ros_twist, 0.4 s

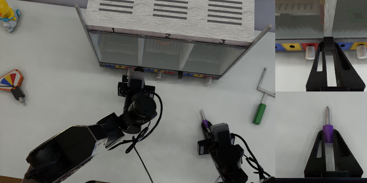R 293 -151 11, 77 33 -54, 39 -92 0, 14. L 416 83 57, 94 4 -35, 4 -100 -1, 14. Camera 147 42 855, 25 4 -97, 16 -99 0

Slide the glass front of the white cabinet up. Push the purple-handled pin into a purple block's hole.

right_twist: {linear: {x: 0.026, y: 0.006, z: 0.167}, angular: {x: 0.05, y: -0.07, z: -0.09}}
right_gripper: {position: 0.000}
left_twist: {linear: {x: 0.002, y: -0.003, z: 0.200}, angular: {x: -0.03, y: 0.00, z: -0.01}}
left_gripper: {position: 0.000}
